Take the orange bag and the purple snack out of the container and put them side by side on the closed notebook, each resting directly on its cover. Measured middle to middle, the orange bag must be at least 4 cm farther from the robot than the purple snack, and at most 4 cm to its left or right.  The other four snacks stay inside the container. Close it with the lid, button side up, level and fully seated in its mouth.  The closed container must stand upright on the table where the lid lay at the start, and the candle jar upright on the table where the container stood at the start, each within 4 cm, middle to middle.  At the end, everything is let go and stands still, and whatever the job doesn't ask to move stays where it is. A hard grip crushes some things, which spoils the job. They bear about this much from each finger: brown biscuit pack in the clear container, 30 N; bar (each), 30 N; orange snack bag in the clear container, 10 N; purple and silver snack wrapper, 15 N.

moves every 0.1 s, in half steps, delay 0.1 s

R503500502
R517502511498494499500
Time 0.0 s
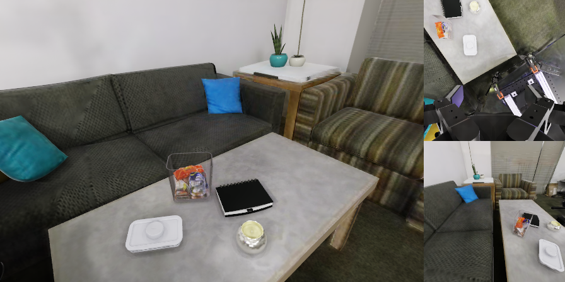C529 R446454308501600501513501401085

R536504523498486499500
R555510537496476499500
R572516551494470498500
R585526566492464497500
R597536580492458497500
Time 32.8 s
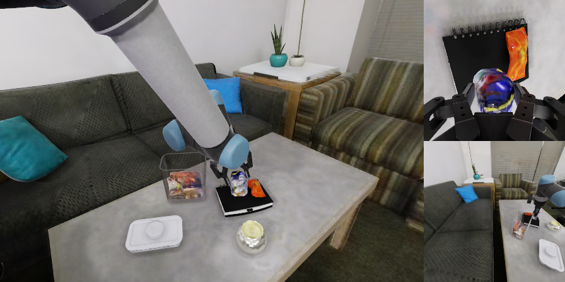C529 R520620396531595498594469511054

R500508497
R500508497
R498510496
R498510496
R497506498
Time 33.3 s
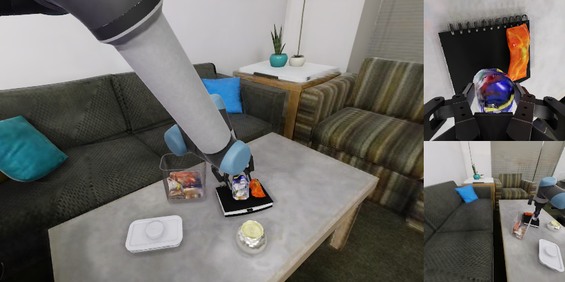C529 R520621395531595498594469511054

hold
hold
R500514500
R500524500
R500528500
R498518499
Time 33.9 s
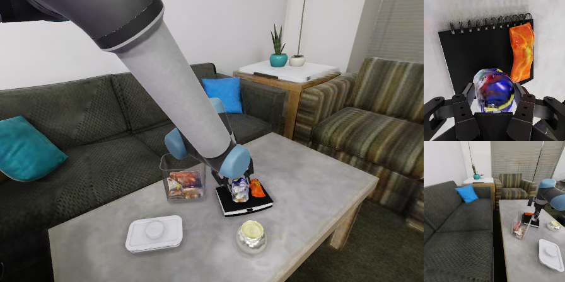C529 R520625395531595498595469511054

R500510500
R498506499
R498506499
R498506499500500500514
R498506499500500500514
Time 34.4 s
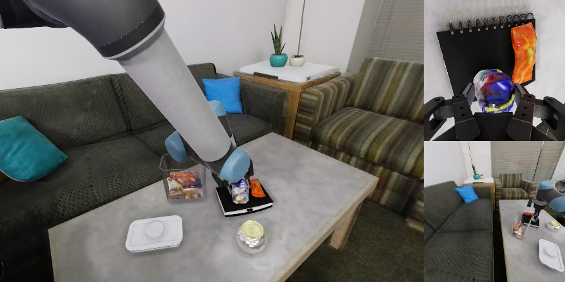C529 R520626395531595498594469511055

R497504498500500500513
R497502498
hold
hold
hold
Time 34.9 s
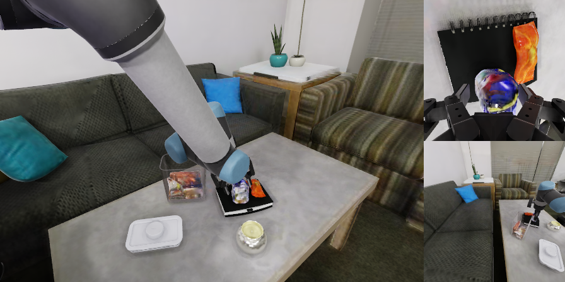C529 R520626395531595498594469511068

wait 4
R500488500500500500508
R500476500500500500508
R502472501500500500508
R503468502500500500510
R505464504500500500509
R503458502500500500509
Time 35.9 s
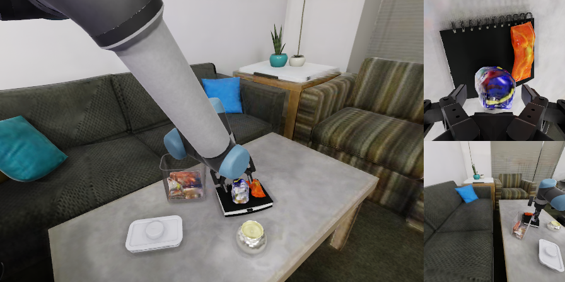C529 R520623394531595498595469511080

R503458502
R503458502
R505470504
R505482504
R503492502
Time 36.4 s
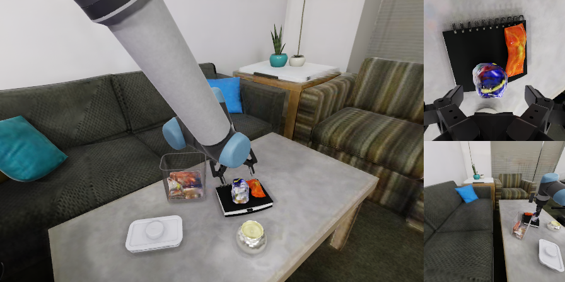C529 R520616394531595497595469511085

R503492502
R503492502
R503494502
R502496501
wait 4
R494498495502504501500
R476500482505516504500
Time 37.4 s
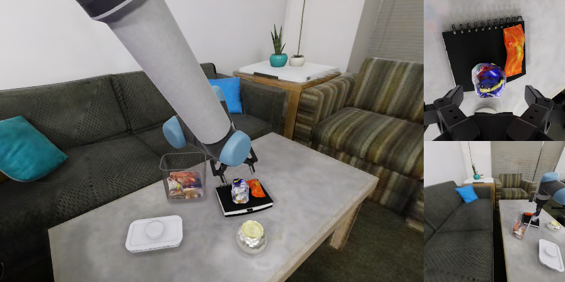C529 R520615394531595498595469511085

R455500467508532506500
R440500456508542509500
R440496456507540508500
R455496467505528506500
R478498483503514502500
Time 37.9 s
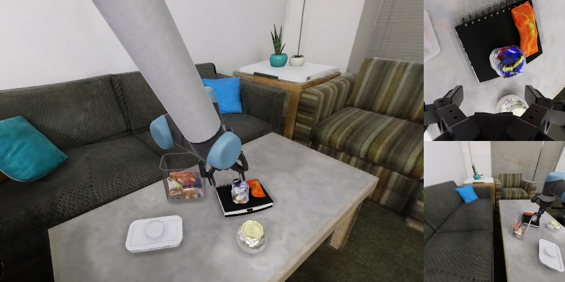C529 R508615386525597495596475484085

R494500498
hold
hold
hold
R496504499500502500500
R486508495503508500500
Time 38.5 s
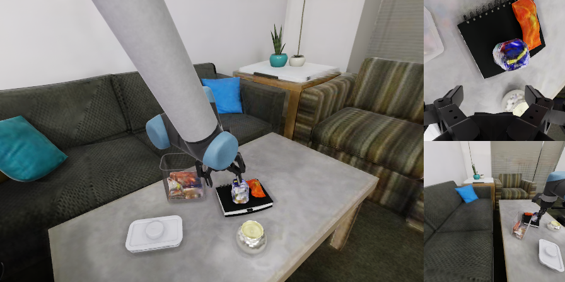C529 R508615386524597495595475482085

R471514488506518502500
R456520481509528505500
R444524477509536507500
R434526474509542507500
R425526470511548509500
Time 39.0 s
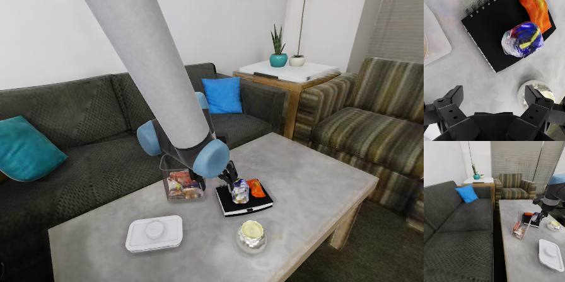C529 R500618382521598496591479464085

R417526466513554510500
R413524463513558510500
R409522460510558510500
R409518457510558510500
R411516459509558512500
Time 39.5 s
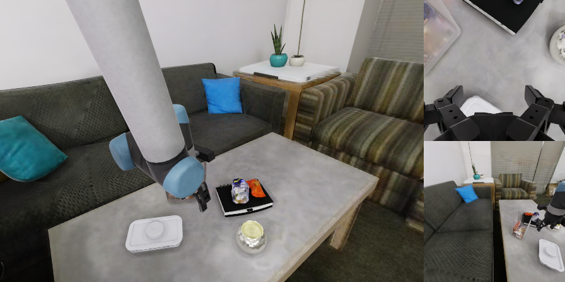C529 R481624373512599498568490427085

R412512460507558511500
R418508462505554509500
R426506465504550508500
R436504468504544508500
R447502474502536507500
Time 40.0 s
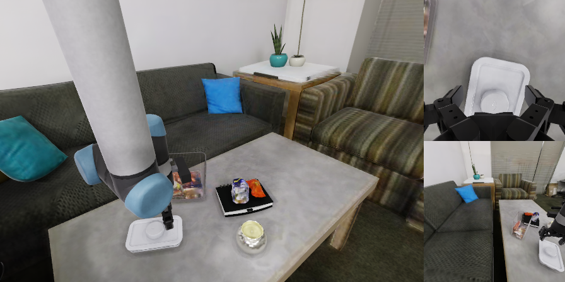C529 R461627363502600499528498404085

R459498481504526505500
R475498490500516503500
R488498496502506501500
hold
hold
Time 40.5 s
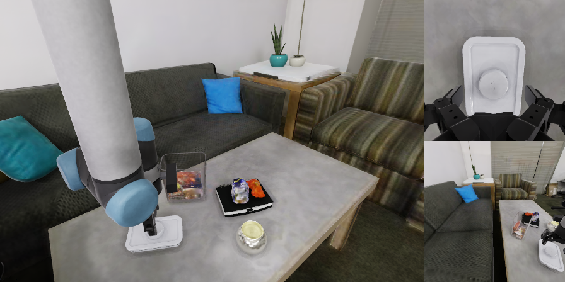C529 R456627361500600500517500401085

hold
hold
R499510502500500500483
R497516500500500500483
R497522500499500502483
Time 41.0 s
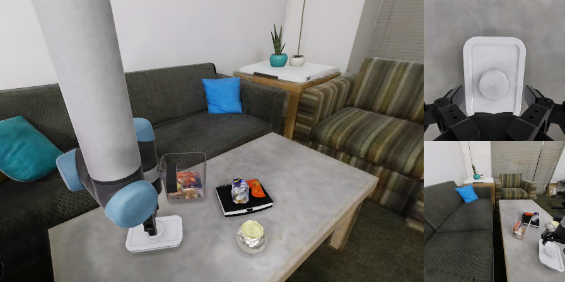C529 R456628361500600501517500401071

R494520498
R494522498
R494520498
R495520496
R495520496
